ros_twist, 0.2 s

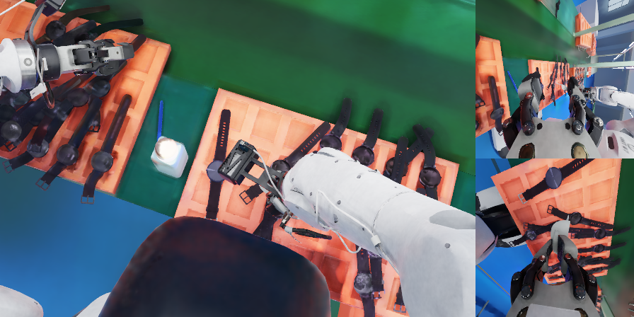R 339 -25 164, 6 27 -96, 97 -25 0, 9. L 452 296 293, 57 -67 -47, 0 -58 82, 49. Camera 146 -20 1218, 21 7 -97, 33 -94 0

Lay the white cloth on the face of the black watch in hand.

right_twist: {linear: {x: 0.064, y: 0.063, z: -0.008}, angular: {x: -0.03, y: 0.00, z: 0.10}}
right_gripper: {position: 0.000}
left_twist: {linear: {x: 0.000, y: 0.000, z: 0.000}, angular: {x: 0.00, y: 0.00, z: 0.00}}
left_gripper: {position: 0.050}
